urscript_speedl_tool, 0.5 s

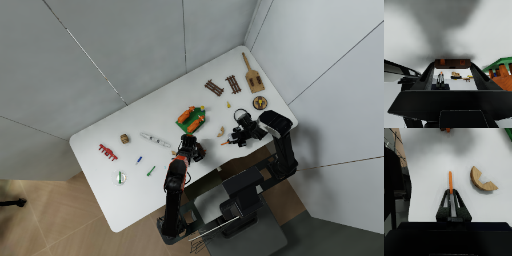R 209 1449 252, -62 76 -20, -31 0 95, 6. L 44 1448 207, 44 86 26, -50 0 87, 75. Camera 1462, 0 98 22, 100 0 0

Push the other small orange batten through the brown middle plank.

speedl(in_tool([0.076, 0.033, 0.015, 0.10, 0.01, -0.08]), a=5) # right
rq_move(255) # right
speedl(in_tool([0.000, 0.000, 0.000, 0.00, 0.00, 0.00]), a=5) # left
rq_move(164) # left
